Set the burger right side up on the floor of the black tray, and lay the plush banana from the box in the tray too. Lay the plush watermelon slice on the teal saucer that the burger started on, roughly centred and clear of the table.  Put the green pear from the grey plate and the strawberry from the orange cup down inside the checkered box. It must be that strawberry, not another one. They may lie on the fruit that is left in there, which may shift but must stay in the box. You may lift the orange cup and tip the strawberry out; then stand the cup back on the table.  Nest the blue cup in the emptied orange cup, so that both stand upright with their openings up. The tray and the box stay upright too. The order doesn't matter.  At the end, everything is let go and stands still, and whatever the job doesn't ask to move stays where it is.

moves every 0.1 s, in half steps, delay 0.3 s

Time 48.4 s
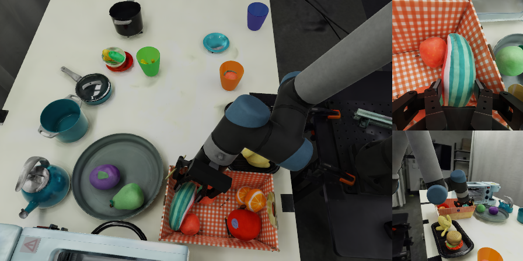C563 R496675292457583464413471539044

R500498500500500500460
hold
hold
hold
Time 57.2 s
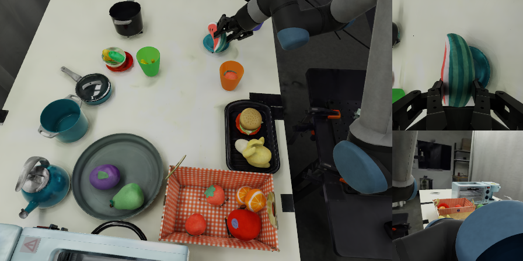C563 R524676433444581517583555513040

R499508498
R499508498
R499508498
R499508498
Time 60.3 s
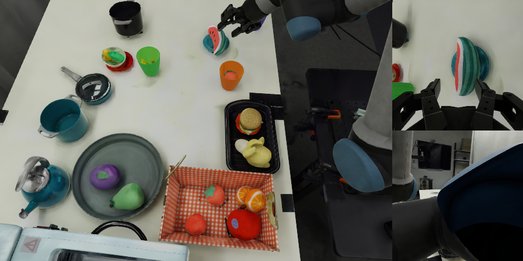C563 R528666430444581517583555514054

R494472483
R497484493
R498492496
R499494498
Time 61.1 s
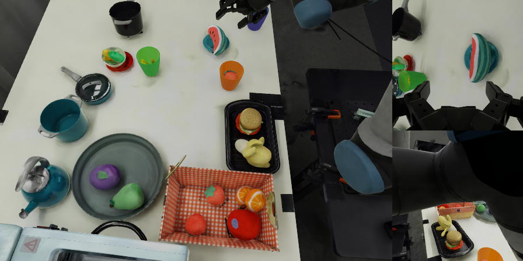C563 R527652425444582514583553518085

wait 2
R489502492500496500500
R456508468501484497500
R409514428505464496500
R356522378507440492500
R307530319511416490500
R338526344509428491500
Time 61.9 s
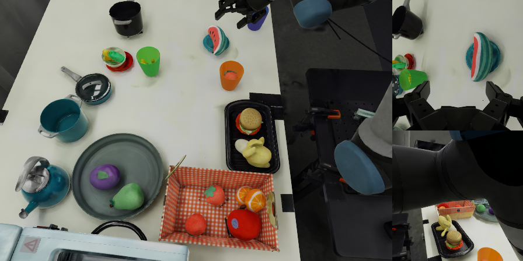C563 R526652424444582513583553519085

R316532297511414490500
R367526344507436492500
R344532286512418492500
R384526334508436494500
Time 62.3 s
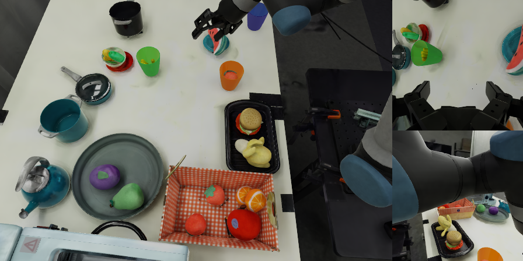C563 R508654408445583502576550542085

R362532269511416495500
R397526319509434496500
R383532252511416495500
R413526306509434496500
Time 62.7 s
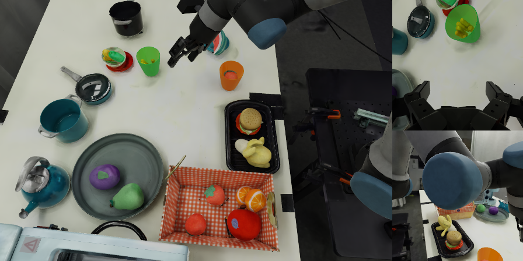C563 R488657383449585487558545568085

R408532247510418498500
R435526305508436498500
R433532255508422498500
R444534226511414499500
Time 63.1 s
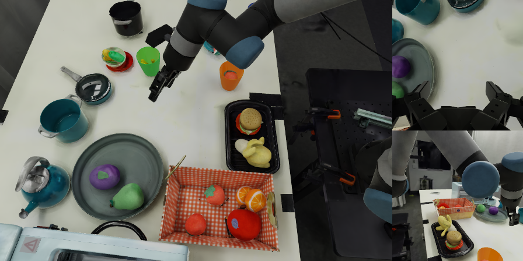C563 R474660357457587476535541584085

R459530276508430498500
R471530268509430500500
R482526292506438499500
R490522328504448500500
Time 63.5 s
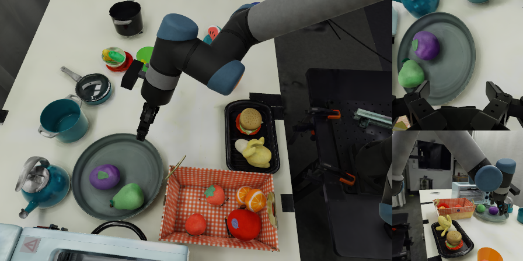C563 R466663329466588466507538592085

R494518379504464500500
R497514428502478499500
R498510463502488499500
R499508483
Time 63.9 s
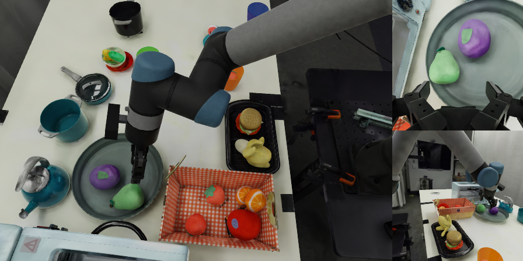C563 R463666303476589461482535592085

R499506494
R499506498
R500504500
hold
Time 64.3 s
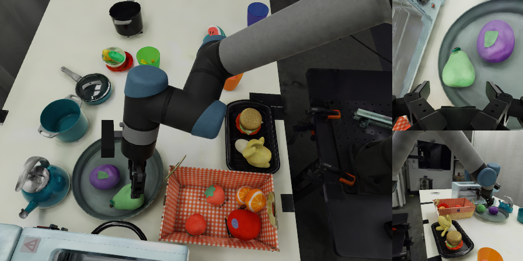C563 R463667297479589460476535591085

hold
hold
hold
hold
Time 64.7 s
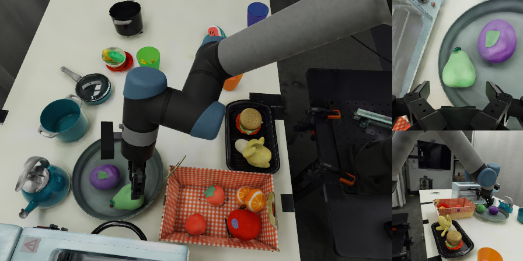C563 R463667296479589460475534591085

R496510497500498500500
R491520495500496500500
R487528491500494500500
R486532489500492500500
R485532487500492500500
R488530488
R490526487
R490524489
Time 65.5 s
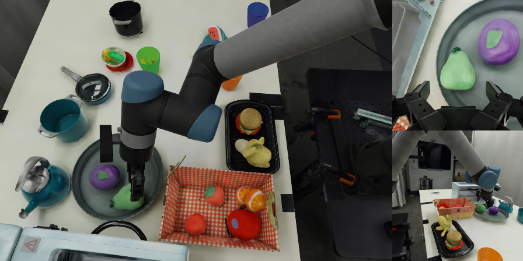C563 R462670296480590460473534590085

R492522488
R493520490
R493518490
R494516492
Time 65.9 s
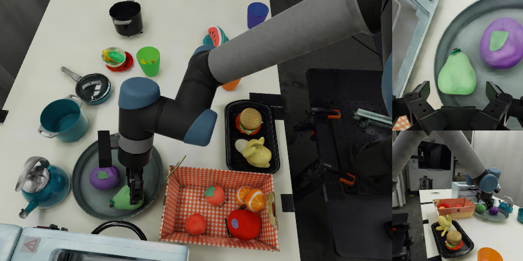C563 R461674294482590460472534589085

R495512494
R495510494
R495510494
R497510493
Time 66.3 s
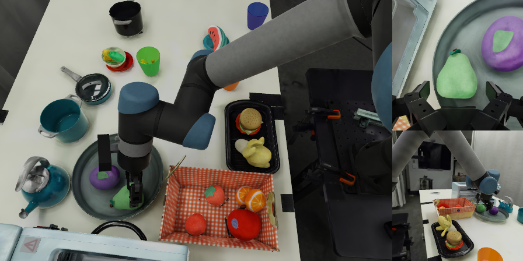C563 R460676293482590460471534589085

R497510495
R497508495
R497508495
R497508495
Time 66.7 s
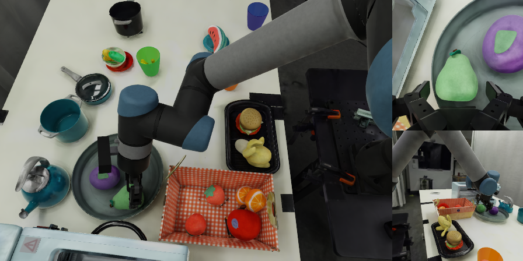C563 R460677293482590459471535589085

R496508495
R496508495
R496506497
R496506497
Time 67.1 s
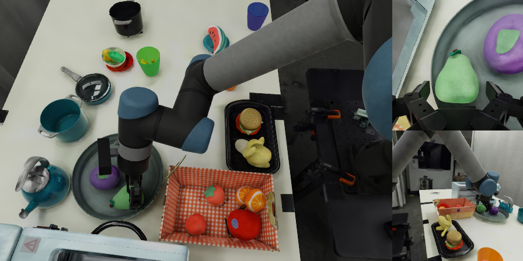C563 R460679292482590459471535589085

R498506496
R497506495
R497506495
R497508495
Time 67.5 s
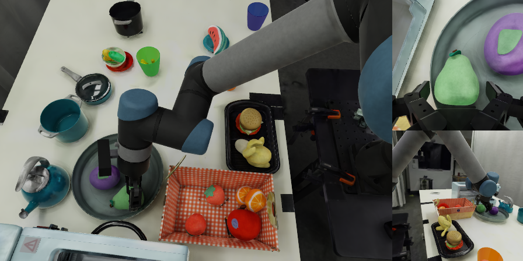C563 R459679292482590459471535589085

R496506497
R497504499
hold
hold
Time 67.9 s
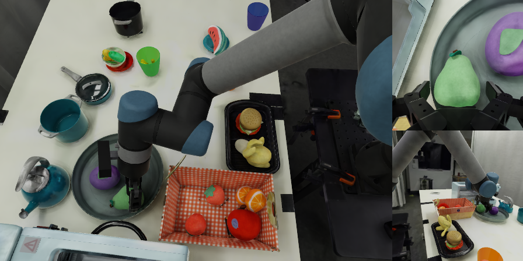C563 R459680291482590459471535589085

hold
hold
R499500498501500502460
R499500498501500502460
R499500498500500500460
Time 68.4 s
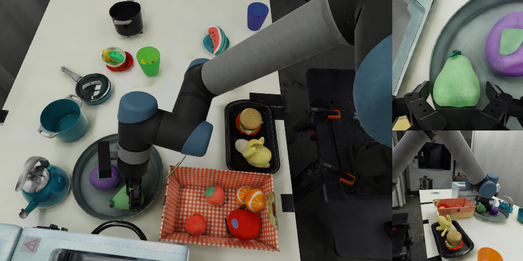C563 R459681291481590459471534589085

hold
R502502499500500500460
R502502499500500500460
R502500499500500500460
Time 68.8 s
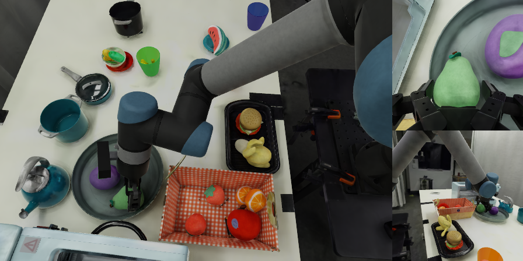C563 R459681291481589460471534589066

R503500501500500500460
R503500501500500500460
hold
hold
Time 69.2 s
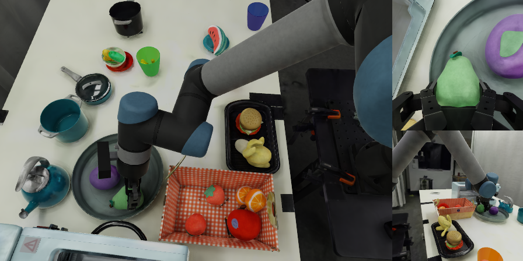C563 R459681291481589460471534589055

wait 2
R501474506
R503448512
R518406516502496499490
R533372518506494499490
R557350513514488496490
R579340507520482495490
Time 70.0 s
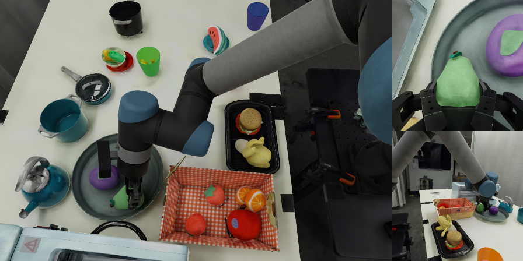C563 R459679291481590460471534589055

R566374504518484496490
R574376498521482497490
R579374494522480496490
R576384493521482497490
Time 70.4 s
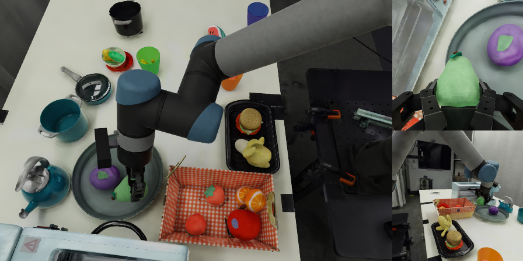C563 R465662293484591463467530590055

R570392494520482495490
R550422494514488498490
R533450495508492498490
R518470496504496500490
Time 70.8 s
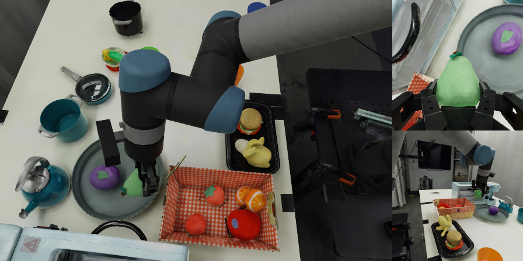C563 R474648293488595470461523589055

R510484498
R505492497
R504494498
R501496497
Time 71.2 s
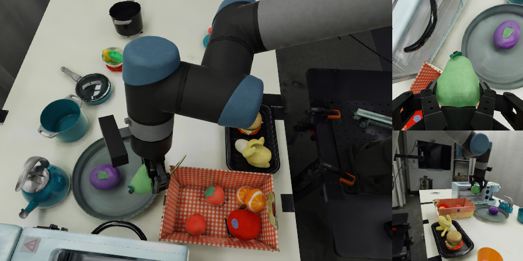C563 R478641292490596474458520588055

hold
hold
hold
hold
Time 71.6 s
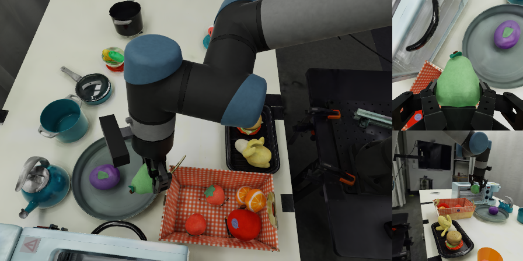C563 R479640292489596474457519588055

hold
R529512491509500496490
R597532472529498486490
R666550462550498479490
R682552463556498478490
R647540475545498483490
R598526487531500490490
R555514494515500495490
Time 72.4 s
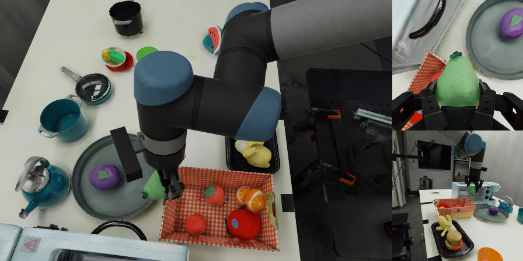C563 R488643289494598484457513590055

R528506498508500498490
R513504499
R506502499
hold
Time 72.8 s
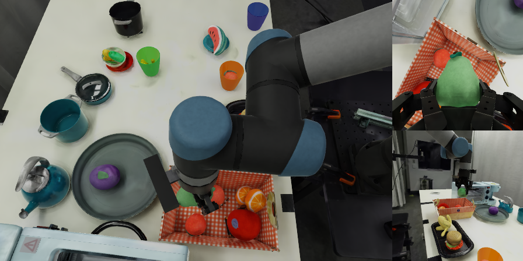C563 R502647287500600498457501590055

hold
hold
hold
hold
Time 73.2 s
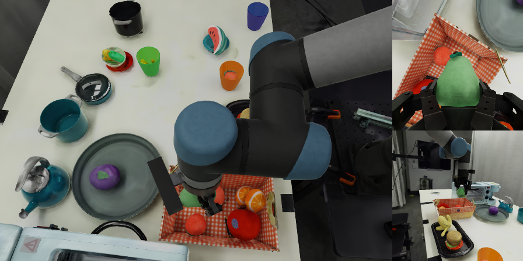C563 R504647287500600500457500590055

R498512501
R498524501
R498536501
R498536501
R500540500
R500544500
R500548500
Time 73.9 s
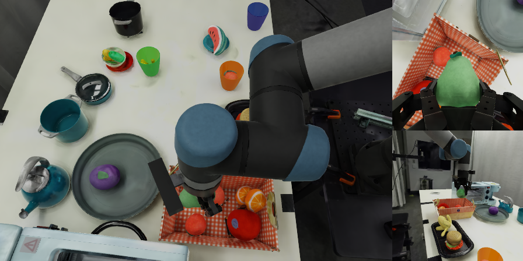C563 R504649287500600500457500590055

R500552500
R500552500
R502544499
R502544499
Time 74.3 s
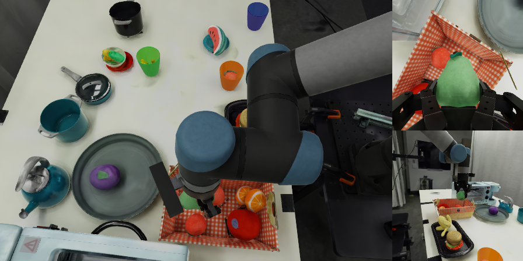C563 R504654287500600500457500590055

R502544499
R502544499
R502544499
R502538499
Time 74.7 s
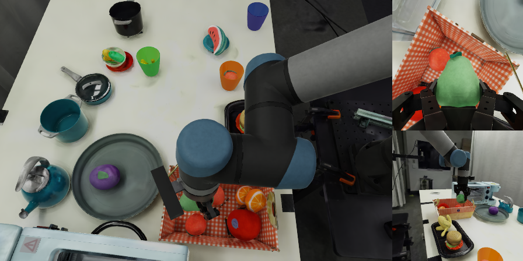C563 R504659287500600500457500590055

R502534499
R502532499
R502532499
R502530499
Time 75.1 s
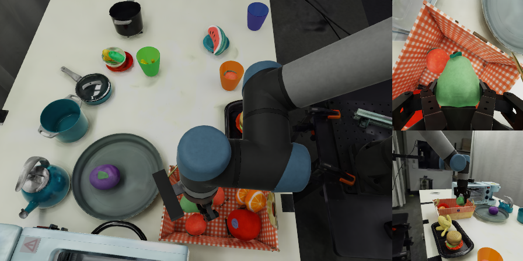C563 R504663287500600500457500590055

R502530499
R500528500
R500526500
R502522499
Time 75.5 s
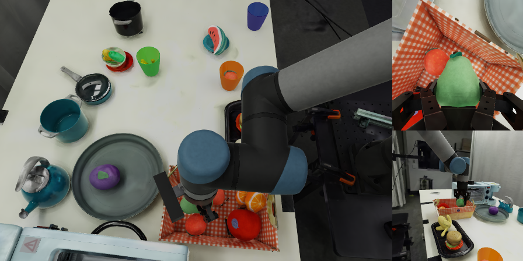C563 R504666287500600500457500590055

R502518499
R502516499
R502516499
R502516499
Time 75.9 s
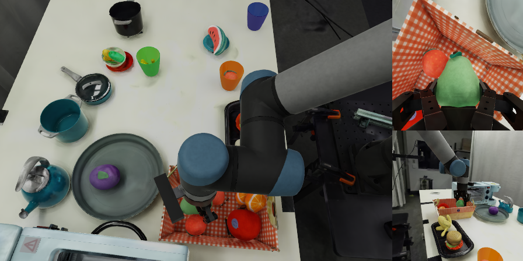C563 R504669287500600500457500590055

R502516499
R502516499
R502514499
R502514499
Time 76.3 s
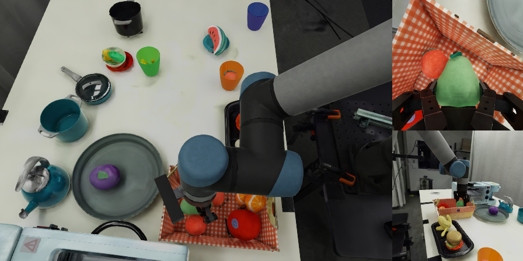C563 R504670287500600500457500590055

R502514499
R502514499
R502514499
R502512499
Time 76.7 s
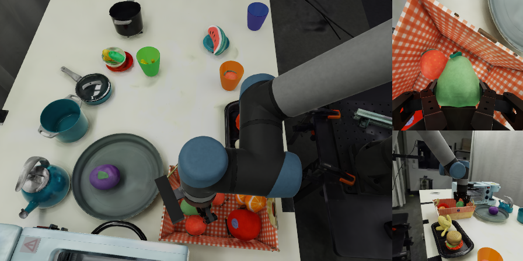C563 R504672287500600500457500590055

R502512499
R502512499
R502512499
R502512499
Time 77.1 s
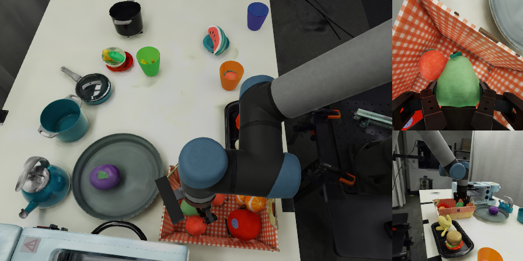C563 R504673287500600500457500590055

R502510499
R502508499
R502506499
R502506499
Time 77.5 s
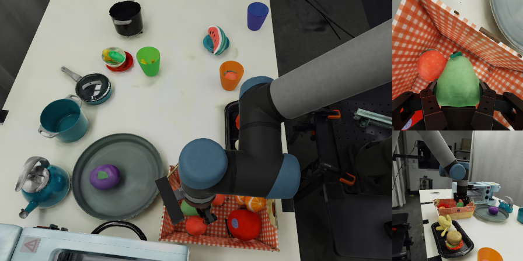C563 R504674287499600500457500590055

R502506499
R502504499
hold
hold
hold
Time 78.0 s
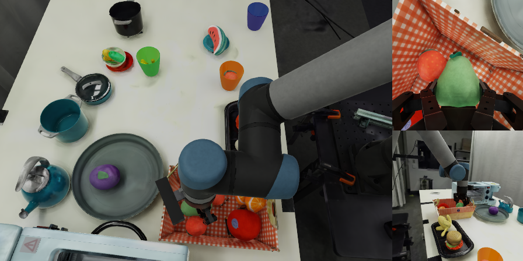C563 R504674287500600500457500590055

hold
hold
hold
R498498501500500500517
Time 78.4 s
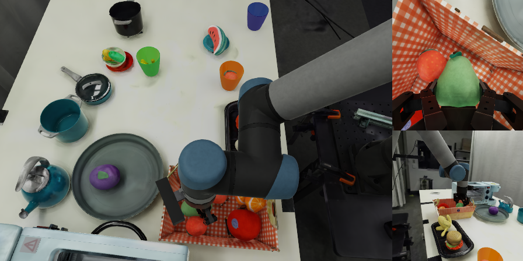C563 R504675287500600500457500590055

R498498501500500500517
R498498501500500500517
R498498501500500500517
R498498501500500500517
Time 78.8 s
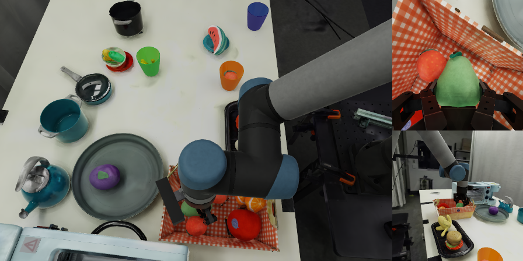C563 R504675287500600500457500590055

hold
hold
hold
hold
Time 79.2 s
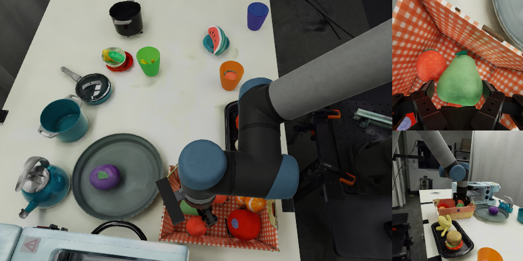C563 R504675286500600500457500590072

hold
hold
hold
hold
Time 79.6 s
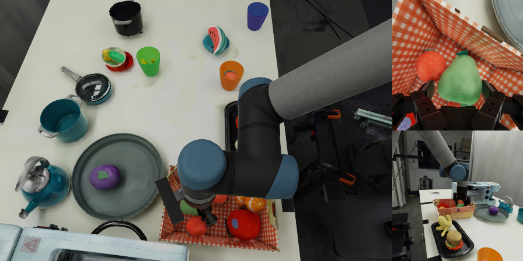C563 R504675287500600500457500590072

R501478502
R501454502
R501412502
R500378500
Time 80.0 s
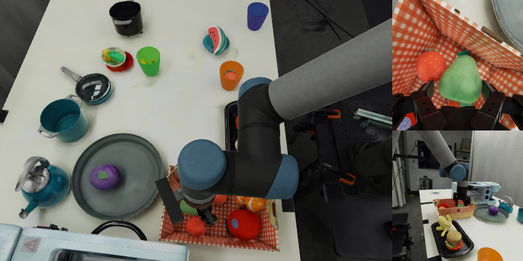C563 R504674287500600500457500590072

R502352510498502501513
R505336520496502500513
R515340550487502501513
R521350578481502502513
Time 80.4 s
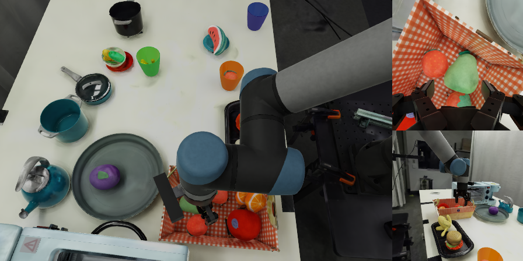C563 R504668287500600500457500590072

R528362597475502503500
R530372612472504502500
R528392602475504503500
R524410588477502502500
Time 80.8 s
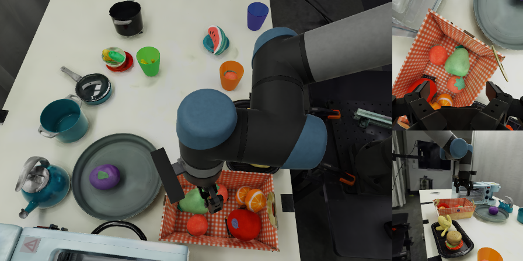C563 R504649290500600497458503591085

R517438560483502501500
R511462537489500501500
R506480522
R502490510
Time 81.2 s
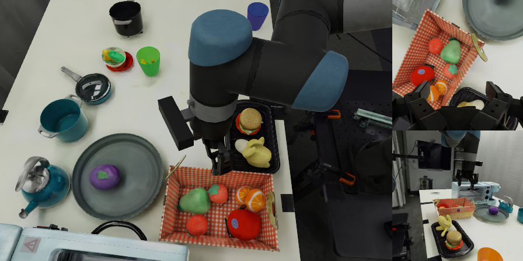C563 R508633304499599485459513590085

R503496505
hold
hold
hold
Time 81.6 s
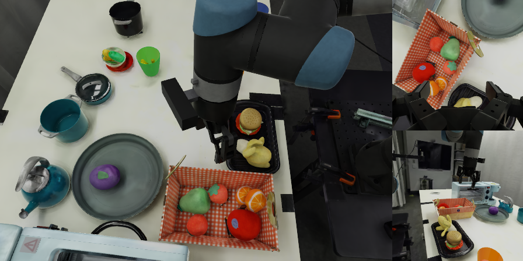C563 R509630307499598482459516590085

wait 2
R499506507498502501500
R494520529494504505500
R490542564487506510500
R488568605479508517500
R490592648473512526500
R499610686466516536500
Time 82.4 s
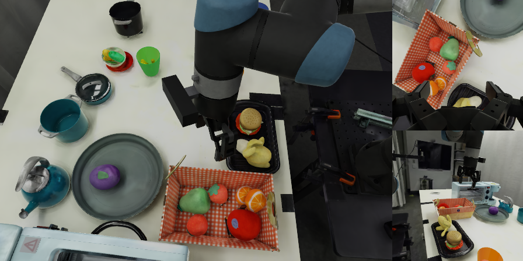C563 R509629308498598481459517590085

R514618719465520547500
R516594676474516539500
R534592690478518548500
R554586700484522556500
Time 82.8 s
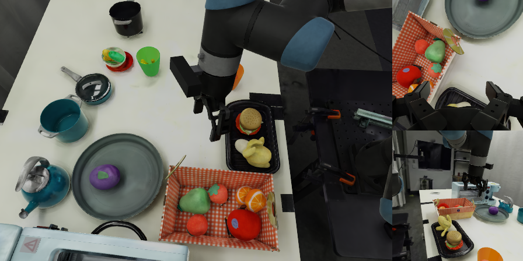C563 R507639325487595470461523589085

R576584718491526566500
R598578726498532572500
R584558673502526556500
R594546661509528556500
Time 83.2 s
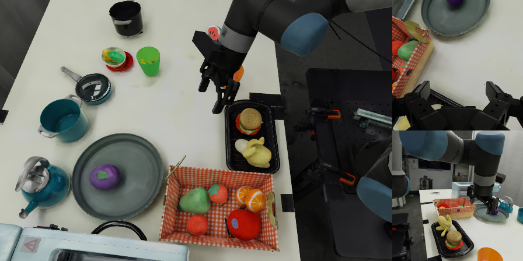C563 R511650349466586463464524590085

R598534646514528553500
R601526636518528551500
R595520617519526544500
R577514588516520534500
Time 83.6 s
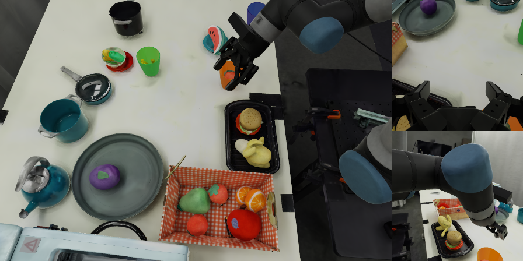C563 R521658373440574469469515594085

R552510555512514521500
R532506529506508513500
R517506512503504505500
R508504503
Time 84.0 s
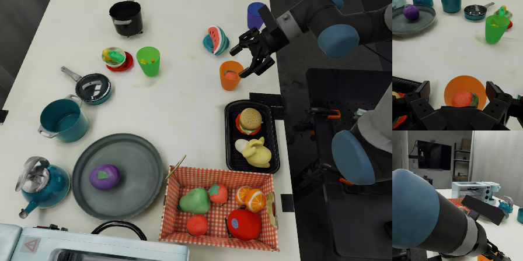C563 R532660388425563481478503597085

R504504500
R501504497
R501504497
R499504498
